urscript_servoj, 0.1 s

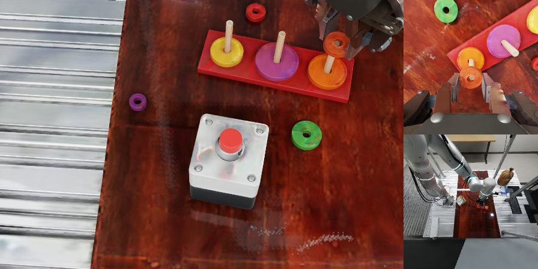R joints 0 -20 3 127 -11 51 -35, 469 -100 78, -9 -10 -99, 74 -67 0, 29. Camera 597 267 552, 3 -45 -89, -100 -7 0
servoj([0.0009, -0.3499, 0.0600, 2.2242, -0.1984, 0.8947, -0.6117])
rq_move(176)

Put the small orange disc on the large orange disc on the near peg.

servoj([0.0013, -0.3560, 0.0591, 2.2257, -0.2012, 0.9035, -0.6097])
rq_move(254)
